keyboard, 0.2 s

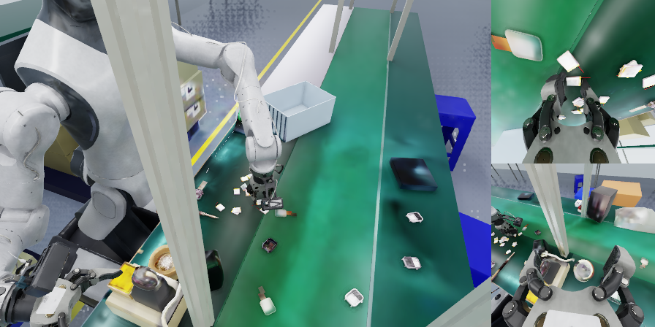R -228 513 190, 96 27 2, 1 2 -100, 121. L 52 790 670, 0 100 0, -98 0 -18, 27. Camera 803, 0 67 74, 100 0 0

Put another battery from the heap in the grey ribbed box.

L> r1 x27
